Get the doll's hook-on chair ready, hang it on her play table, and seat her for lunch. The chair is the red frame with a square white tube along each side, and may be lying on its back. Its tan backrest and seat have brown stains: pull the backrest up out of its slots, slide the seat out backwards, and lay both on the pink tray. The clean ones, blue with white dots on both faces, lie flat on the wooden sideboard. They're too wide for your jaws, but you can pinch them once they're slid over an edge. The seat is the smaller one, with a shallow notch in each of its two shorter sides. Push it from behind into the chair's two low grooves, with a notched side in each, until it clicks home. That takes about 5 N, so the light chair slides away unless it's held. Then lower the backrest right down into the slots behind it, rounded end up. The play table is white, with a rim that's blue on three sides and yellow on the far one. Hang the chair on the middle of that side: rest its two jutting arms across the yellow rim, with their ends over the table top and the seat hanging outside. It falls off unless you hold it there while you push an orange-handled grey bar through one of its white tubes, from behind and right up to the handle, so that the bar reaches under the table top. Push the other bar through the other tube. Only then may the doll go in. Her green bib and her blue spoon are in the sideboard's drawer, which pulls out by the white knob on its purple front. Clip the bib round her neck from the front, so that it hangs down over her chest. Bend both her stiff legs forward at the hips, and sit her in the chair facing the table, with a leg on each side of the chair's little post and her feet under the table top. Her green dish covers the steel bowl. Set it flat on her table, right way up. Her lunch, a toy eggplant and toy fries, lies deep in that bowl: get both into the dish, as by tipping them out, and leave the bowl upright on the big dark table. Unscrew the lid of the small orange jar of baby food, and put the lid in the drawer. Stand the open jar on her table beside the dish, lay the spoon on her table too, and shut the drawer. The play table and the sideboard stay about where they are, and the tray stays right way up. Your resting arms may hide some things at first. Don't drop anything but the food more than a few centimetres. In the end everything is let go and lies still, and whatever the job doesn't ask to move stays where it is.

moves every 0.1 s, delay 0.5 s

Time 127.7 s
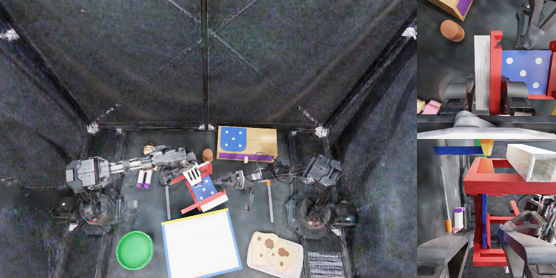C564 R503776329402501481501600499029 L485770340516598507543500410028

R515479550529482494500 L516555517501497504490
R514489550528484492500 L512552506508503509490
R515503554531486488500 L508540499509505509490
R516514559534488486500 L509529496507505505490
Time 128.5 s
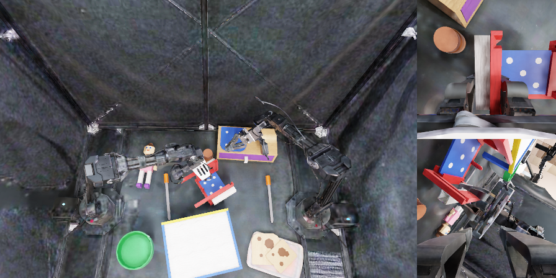C564 R516758363422538450502581559034 L493791349517599505551496414028

R509523540526496489500 L496511500
R506518533522496491500 L496508499
R503513524517496494500 L495506500
R503508519513497496500 L495505499
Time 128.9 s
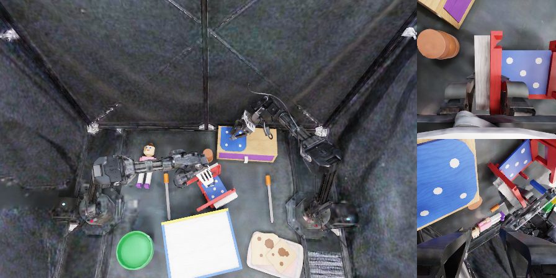C564 R522767380437567461507555584034 L495797347515599509548501412028

R501504515511498497500 L496505499
R501503513509498497500 L496504500
R499500508507498499500 L495505500
R498497505505498500500 L496504500
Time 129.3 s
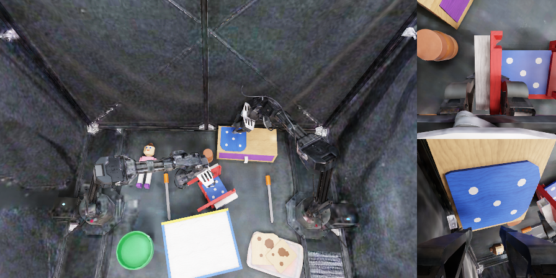C564 R526777394451585482510526596034 L496800348515598509548501412028

R498496503503498501500 L496504500
R499495503503498501500 L496504500
R498495502503498501500 L496504500
R499495503503499501500 L496504500
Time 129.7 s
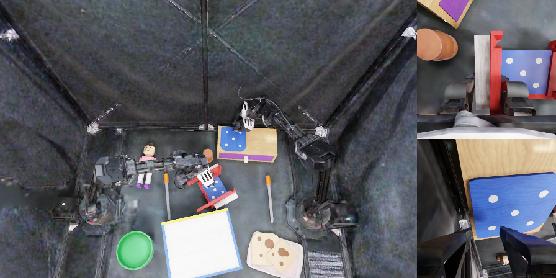C564 R528781399457590491509515598034 L496800348515598509548501412028

R499495503503499501500 L496503500
R498495503 L496504500
R499495502 L495505500
R499495502 L495505500
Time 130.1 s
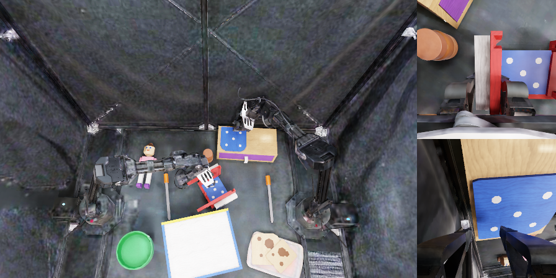C564 R528781400457590492509513599034 L496800348515598509548501412028

R499495502 L496504500
R498495501 L496504500
R499495502 L496504500
R499495502 L496504500
R499495502 L496504500
R499495502 L496503499
R498495501 L497503500
R498495501 L498502500
R499495502 L498502500
R499495502
R498495501
R499495502
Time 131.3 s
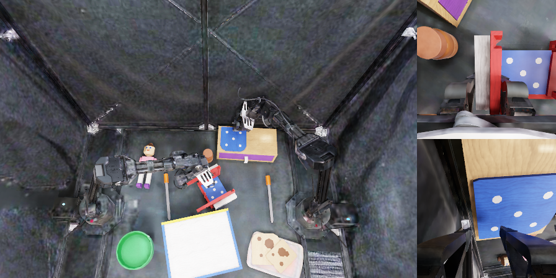C564 R528781400457590492509513599034 L495801348514599509548501412028

R499495502
R498495502
R499495502
R498498502
R498503502
R498506502
R498509501
R498511501
R498508501
R498506500
R499504500
